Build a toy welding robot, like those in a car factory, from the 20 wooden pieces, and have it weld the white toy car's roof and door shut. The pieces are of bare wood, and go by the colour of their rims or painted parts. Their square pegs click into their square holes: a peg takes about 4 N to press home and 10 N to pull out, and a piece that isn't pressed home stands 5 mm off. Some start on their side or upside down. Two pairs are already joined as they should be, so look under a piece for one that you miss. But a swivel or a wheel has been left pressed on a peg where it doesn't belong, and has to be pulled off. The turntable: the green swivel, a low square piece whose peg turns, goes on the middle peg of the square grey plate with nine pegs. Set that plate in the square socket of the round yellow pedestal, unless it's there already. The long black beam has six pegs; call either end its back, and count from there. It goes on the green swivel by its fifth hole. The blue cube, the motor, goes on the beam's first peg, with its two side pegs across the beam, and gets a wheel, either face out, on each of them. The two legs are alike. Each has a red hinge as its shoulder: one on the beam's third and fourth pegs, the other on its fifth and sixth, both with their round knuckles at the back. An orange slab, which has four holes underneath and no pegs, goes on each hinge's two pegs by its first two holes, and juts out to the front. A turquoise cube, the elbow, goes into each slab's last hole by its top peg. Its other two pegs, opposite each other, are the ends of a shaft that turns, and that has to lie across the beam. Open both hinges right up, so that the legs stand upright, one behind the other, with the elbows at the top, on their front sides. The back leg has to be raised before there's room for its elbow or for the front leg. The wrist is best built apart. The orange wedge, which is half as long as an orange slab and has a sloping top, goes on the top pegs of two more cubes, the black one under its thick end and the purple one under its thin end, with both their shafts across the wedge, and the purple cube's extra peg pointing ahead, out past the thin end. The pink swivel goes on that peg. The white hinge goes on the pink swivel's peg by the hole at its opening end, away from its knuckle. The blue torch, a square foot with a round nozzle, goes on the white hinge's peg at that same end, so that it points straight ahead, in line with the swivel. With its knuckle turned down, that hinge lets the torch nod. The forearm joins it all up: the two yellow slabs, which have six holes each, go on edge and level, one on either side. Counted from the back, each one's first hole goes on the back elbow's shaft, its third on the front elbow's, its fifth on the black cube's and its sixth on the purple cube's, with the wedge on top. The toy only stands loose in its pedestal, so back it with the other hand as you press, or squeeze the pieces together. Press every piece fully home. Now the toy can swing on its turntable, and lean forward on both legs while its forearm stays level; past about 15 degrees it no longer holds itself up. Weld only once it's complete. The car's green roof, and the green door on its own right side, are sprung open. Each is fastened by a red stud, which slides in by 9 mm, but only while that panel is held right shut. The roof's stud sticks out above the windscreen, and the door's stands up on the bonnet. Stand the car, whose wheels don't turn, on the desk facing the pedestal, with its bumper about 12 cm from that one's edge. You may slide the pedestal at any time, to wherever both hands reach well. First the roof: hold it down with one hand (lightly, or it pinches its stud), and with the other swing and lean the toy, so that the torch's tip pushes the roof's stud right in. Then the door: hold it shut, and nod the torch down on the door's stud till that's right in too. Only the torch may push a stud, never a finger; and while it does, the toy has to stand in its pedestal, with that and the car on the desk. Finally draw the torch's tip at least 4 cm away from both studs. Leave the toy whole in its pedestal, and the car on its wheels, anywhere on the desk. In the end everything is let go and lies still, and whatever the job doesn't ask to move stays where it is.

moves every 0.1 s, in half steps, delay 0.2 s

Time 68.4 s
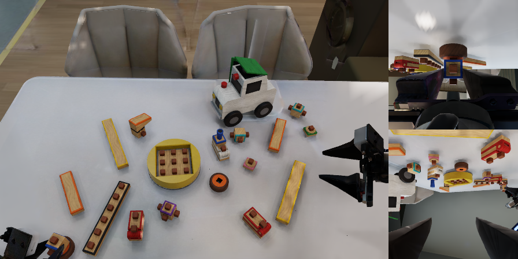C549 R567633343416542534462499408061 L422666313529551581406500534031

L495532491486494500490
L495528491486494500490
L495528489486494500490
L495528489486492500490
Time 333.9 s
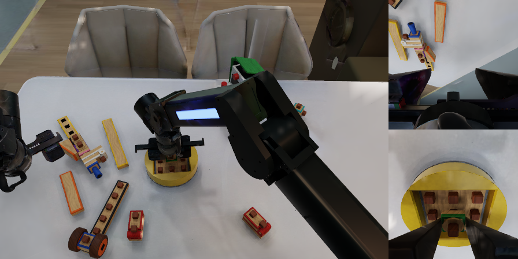C549 R483667372498596526400500493031 L411629339469586540421500439079

R499506504
R498508502
R498514498
R499512496
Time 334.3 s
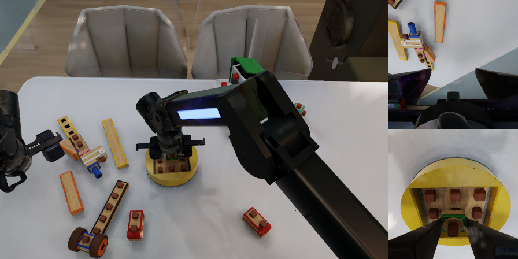C549 R483668373498596527400499494031 L411629339469586540421500439079

R501512494
R501512494
R501512492
R503512492
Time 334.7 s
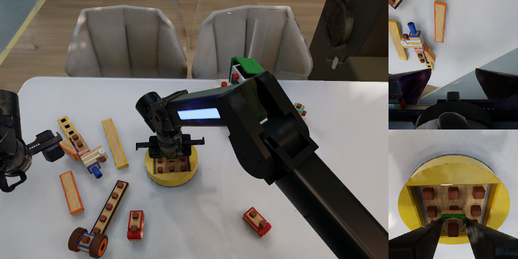C549 R483668374497596528400499494031 L411629339469586540421500439079

R503512492
R501512492
R501512492
R503510492
R501510492
R501510492
R501510492
R501510492
R500500498500500500490
R499488504502500502490
R500486498498500500490
R499484490
R499488492
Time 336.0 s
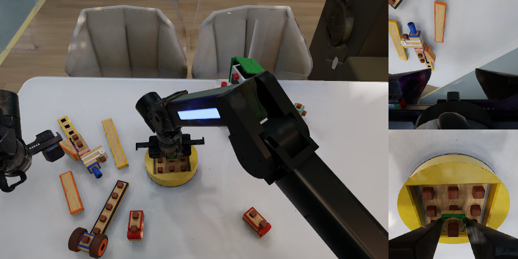C549 R483667374497596529400499493031 L411629339469586540421500439079

R496490497
R494490499
R494492499
R494492499
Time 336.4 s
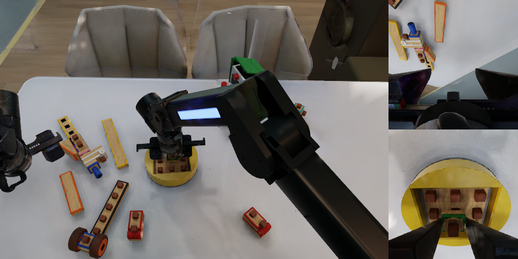C549 R483668373498596527400500493031 L411629339469586540421500439079

R494492499
R494490499
R494490499
R494492499
R496492501
R497492504
R499492504
R499494504
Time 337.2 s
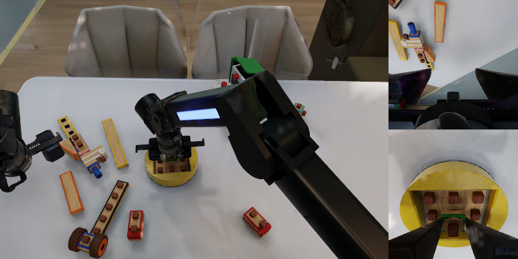C549 R483668372498596527400499493031 L411629339469586540421500439079

R499494504
hold
hold
R500502502498500500490
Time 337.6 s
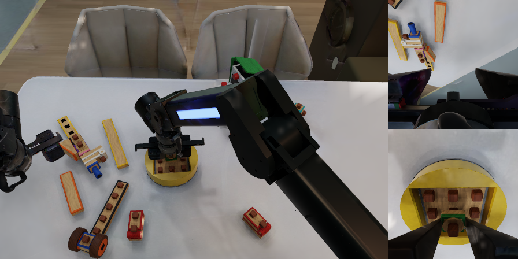C549 R483667372497596527400499493031 L411629339469586540421500439079

R500506502496500497490
R500508502
R507514495
R507512493
R504510497
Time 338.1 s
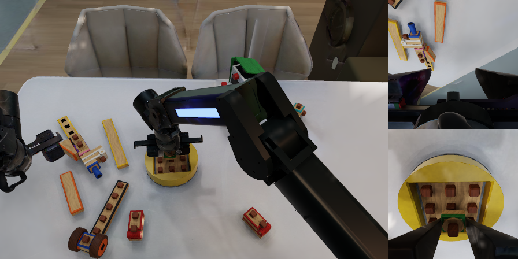C549 R482666373497596527400499493031 L411629339469586540421500439079

R504510497
R503508496
R503508496
R502506498
hold
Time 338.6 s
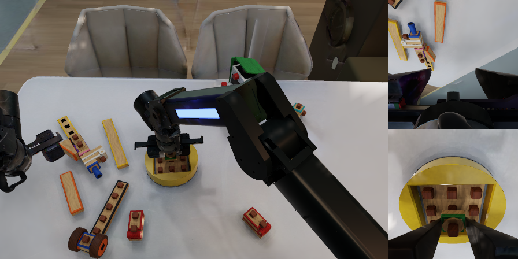C549 R482667373498596526400500493031 L411629339469586540421500439079

hold
hold
hold
R498500500
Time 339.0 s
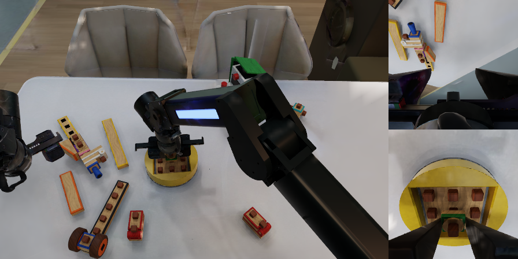C549 R483667373498597526400500493031 L411629339469586540421500439079

R498500498502498502490
hold
R498496500
R498498500
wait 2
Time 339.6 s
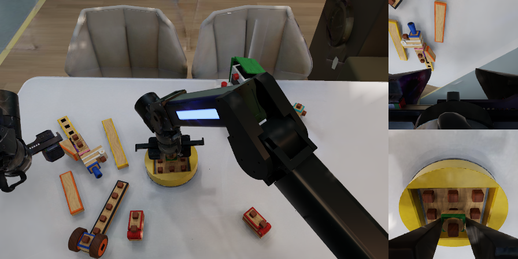C549 R483668372498596526400500493031 L411629339469586540421500439079

hold
hold
R498496502
R498496502
hold
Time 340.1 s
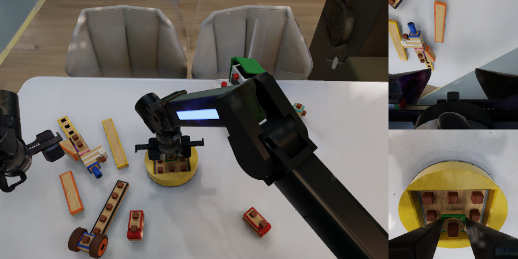C549 R482668372497597526400499493031 L411629339469586540421500439079

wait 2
R502500500500500498490
R502502500503502496490
R504504499
R503508496498500498490
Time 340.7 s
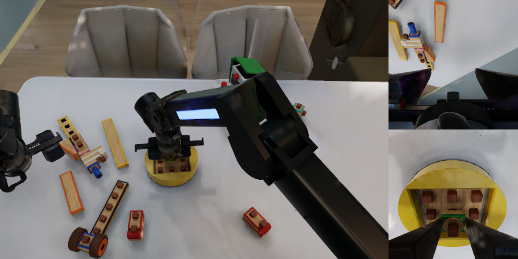C549 R482667372497597526400499493031 L411629339469586540421500439079

R504510497
R504512497
R505516495
R505518495
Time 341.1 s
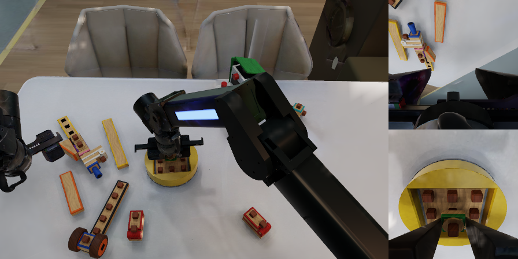C549 R482667372498596527400500492031 L411629339469586540421500439079

R505516495
R505514495
R505514495
R504514497
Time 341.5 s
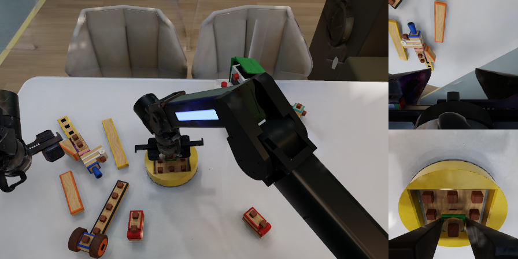C549 R482668372498596527400500492031 L411629339469586540421500439079

R504512497
R503508496
R502504498
R502504498
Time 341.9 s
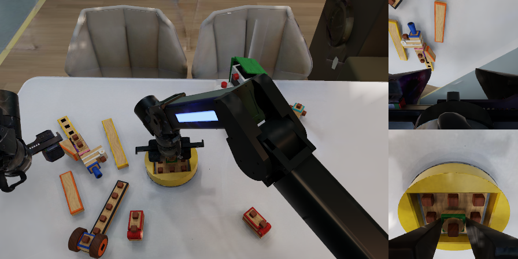C549 R483669372498596527400500492031 L411629339469586540421500439079

R502504498
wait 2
R505508495496500497490
R505514491
R505512491
R508514489
R510518487494500497490
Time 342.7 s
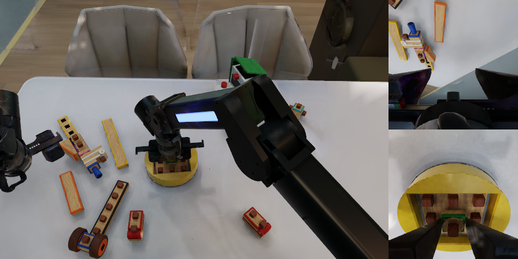C549 R483669372498597526400500493031 L411629339469586540421500439079

R510516485495500495490
R510518483495500495490
R513522480493500495490
R513524480493500493490
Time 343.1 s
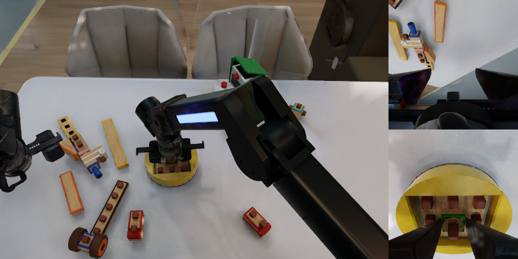C549 R483670372498597526400500493031 L411629339469586540421500439079

R513522480493500495490
R513522480493500495490
R513522480493500495490
R513522480493500495490
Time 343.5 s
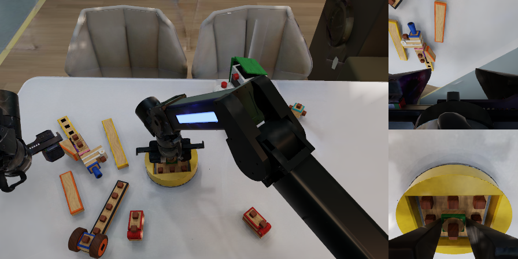C549 R483670372498597526400500493031 L411629339469586540421500439079

R513522480493500495490
R513522480493500495490
R513522480493500495490
R513522480493500495490
R513522480493500495490
R513522480493500495490
R513522480493500495490
R513522480493500495490
R513522480493500495490
R508516485497500496490
R505508493498500498490
R500500498500500498490
R497494504504500501490
R506494489
R516496472
R526498455
R527500447
R520500458
R514498468
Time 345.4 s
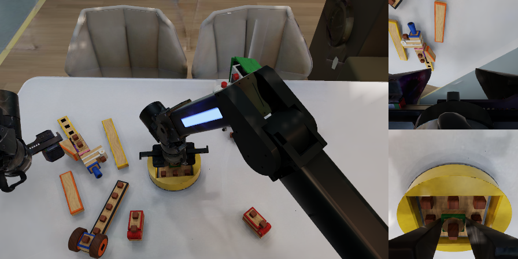C549 R486670367497596529400499493031 L411629339469586540421500439079

R514498470
R514500468
R512500471
R510498473
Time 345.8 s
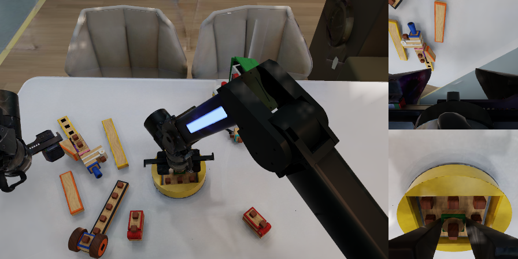C549 R488670363497596529400499493031 L411629339469586540421500439079

R507500477
R509500475494500497490
R509500475
R510502473494500497490
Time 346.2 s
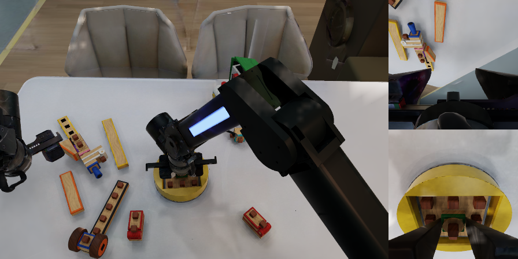C549 R490670360497596529400499493031 L411629339469586540421500439079

R507500477
R504500482
R504500484
R504500484
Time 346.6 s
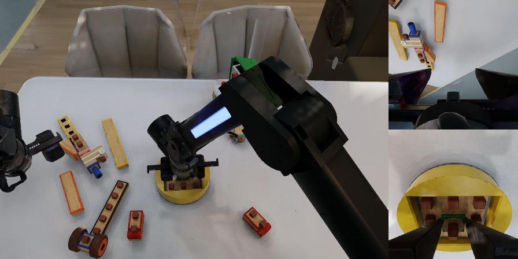C549 R491670359497596529400499493031 L411629339469586540421500439079

R502500484
R504500484
R502500486
R501498490
R499498496
hold
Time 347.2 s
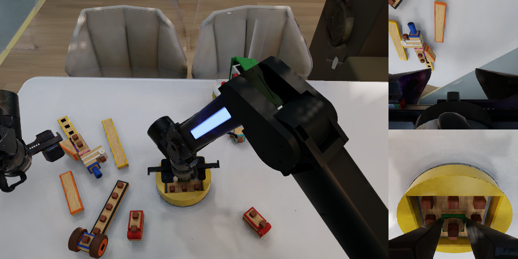C549 R492670357498596527400500493031 L411629339469586540421500439079

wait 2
R500498500
hold
R500500500500500498514
hold
